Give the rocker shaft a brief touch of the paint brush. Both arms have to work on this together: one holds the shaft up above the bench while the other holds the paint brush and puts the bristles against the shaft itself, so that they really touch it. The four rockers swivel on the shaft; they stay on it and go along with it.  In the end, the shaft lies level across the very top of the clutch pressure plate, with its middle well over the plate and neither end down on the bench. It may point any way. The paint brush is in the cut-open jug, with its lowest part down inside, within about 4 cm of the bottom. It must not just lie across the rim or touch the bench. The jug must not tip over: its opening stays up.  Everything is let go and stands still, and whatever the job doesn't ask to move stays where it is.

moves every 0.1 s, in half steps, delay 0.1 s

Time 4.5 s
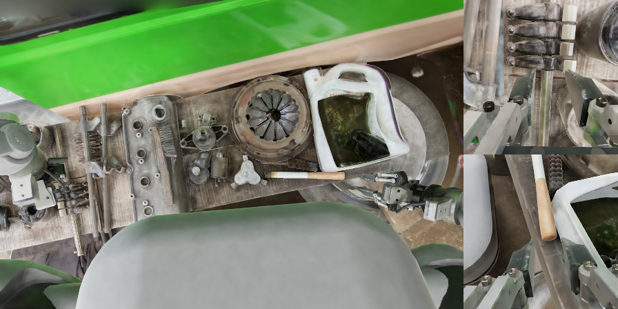C581 R576767275436572527505469595029e608666178 L396762272496599485404493474030e369608252

R496504499 L498510498500504502500
L500504500
Re511494506
Re511494506
hold
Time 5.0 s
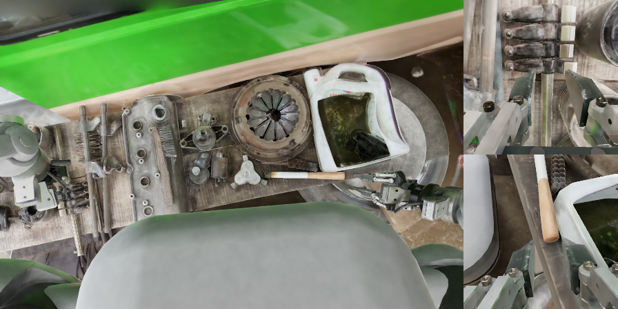C581 R575767275436573526503469595029e610665179 L396764271495599485403492477030e370609255

hold
hold
R489510507502498502500 L496516518500498502500
R476520513503496506500 L491530533498496502500
R469524518503496508500 L488538531
R472524516503498506500e510514528 L488538514
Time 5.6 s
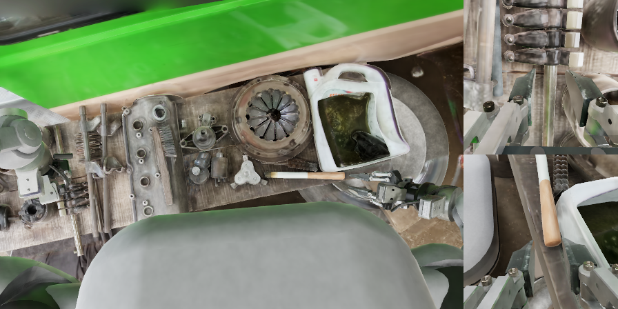C581 R572770276434571525503468595029e611667181 L395767276495599484403491475030e371611259

R482514512e517500521 L492526501
R488514502 L496522499
R489514507 L496522501
R487512508 L496522497
R491506505e514494512 L496514497
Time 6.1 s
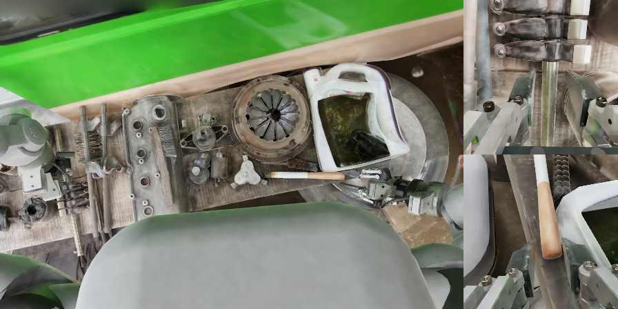C581 R568774278432569525502468595029e612669185 L393774277495599484404491475030e374616264

R491506505e520490515 L498510498500500500489
R494508499 L500510498500500500489
R492508501 L501510496500500500492
R493508505 L501506494
R493508507e514496514 L501504490
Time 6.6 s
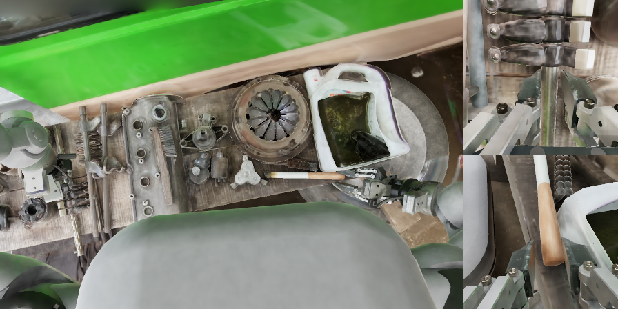C581 R566776279432569526503468595028e614669187 L393777276494599484404491475019e374618265

R491506505e516492514 L504502488
R496504501 L504500488
L501500490
L499500494
R500498502500500500472 L499500496500498500481
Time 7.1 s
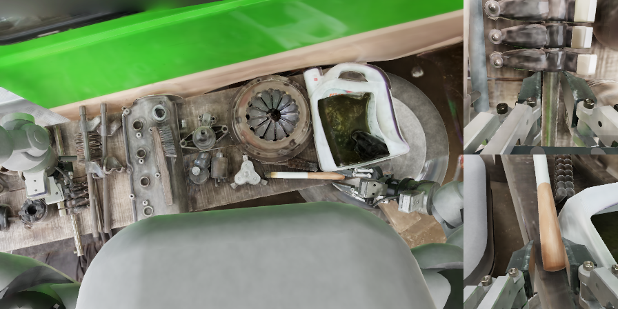C581 R565777279432569526503468595028e615668189 L394777275495599484404491475019e374618265

R500498502500500500472 L499500496500498500481
R500500502500500500481 L499500496500500500485
R500500502500500500480 L501500496500500500485
R500500502500500500480 L501500496498500500485
hold
hold
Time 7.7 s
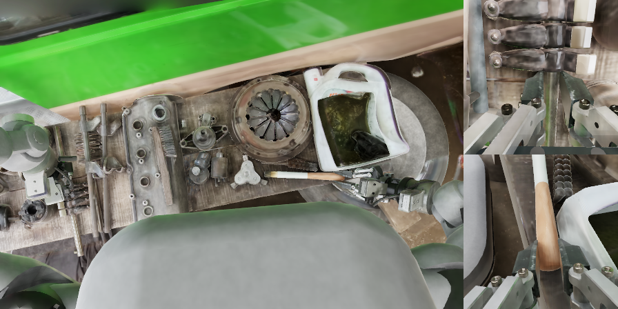C581 R565777280432569526503468595020e615668189 L394777275495599484404491475016e374618264

hold
hold
R501478494 L500474502
R499454490 L500446502502500498490
R500442488 L505432505
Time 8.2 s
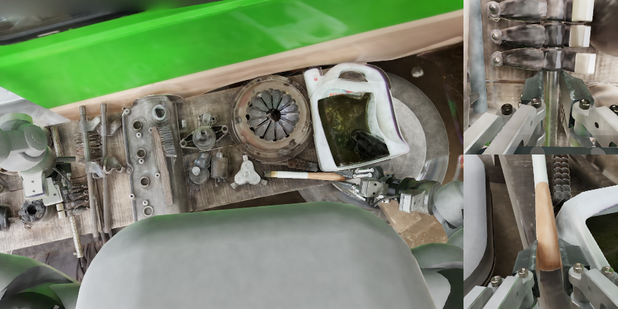C581 R565774279432569526503468595020e616666188 L393774274495599484404491475016e373616263

R499442490 L510430503
R499446494e526452489 L524424505
R496448499500500498490e525454493 L535418509
R495454503498502498490 L547424512501500496490
R493460507498504500490 L547432512
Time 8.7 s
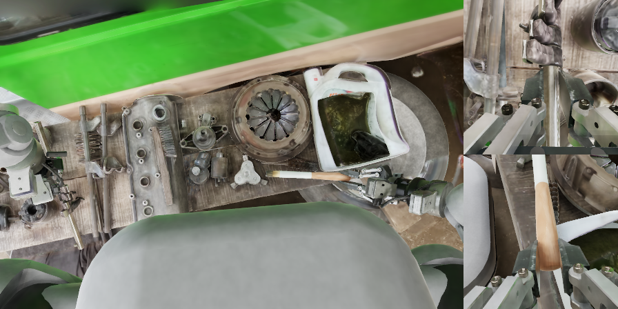C581 R564761278433569526504468595020e621656185 L397755274495599484404491474016e369605251

R495468509498504498490 L541442510501500496490
R494468511498504498490 L549450509
R492464515500506498490 L559456512501500496490
R492468513 L555464512
R490468511500504500490 L556474516
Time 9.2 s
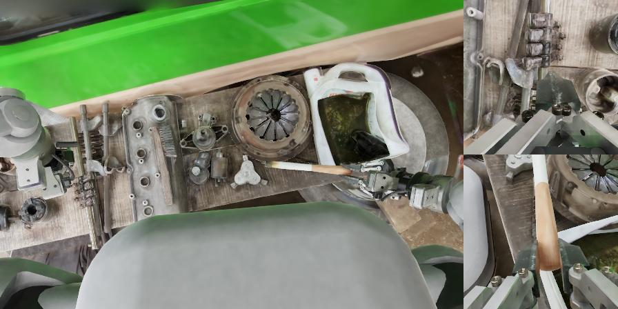C581 R563753281435571528508470595020e622652183 L409743276498599483404493474000e369599248

R500500500500500500490 L500500500
R500500500500500500490 L500500500500500500500
hold
R498494502 L511494510
hold
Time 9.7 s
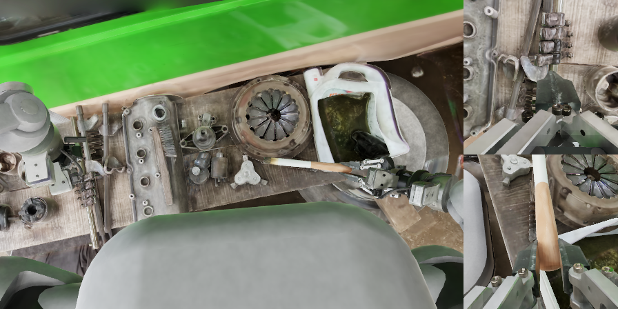C581 R562751282436571529509470595020e622651182 L412740278498599483404494473000e370598251

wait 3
L494518503499502494537
L484536510499502490537
L472544514499500490531
L474544515497502490513
L474540515497502490500
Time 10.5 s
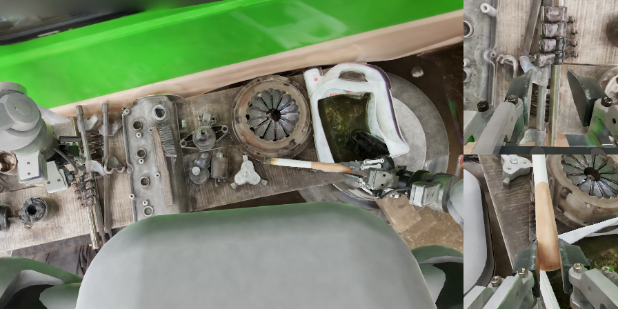C581 R563751282436571529509470595020e622651182 L410747279505598482403501476035e370601251

L476534513499502492500
L480528511499500494500e510500528
L489516507e514490530
L485512506500502500500
L490514503501502496500
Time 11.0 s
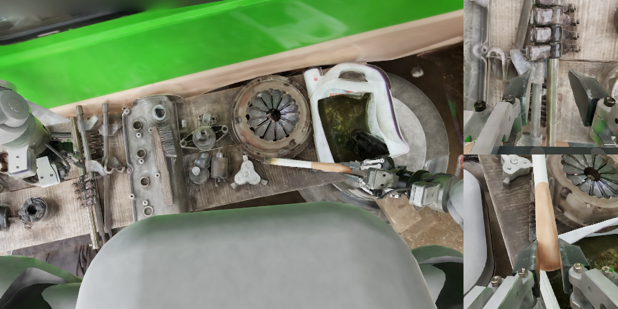C581 R563751282436571529509470595020e622651182 L407754281511598481403507477036e371603257

L490514503
L491512505e514492528
L493510505500500498500e518488533
L489508505498500498500
L487510504
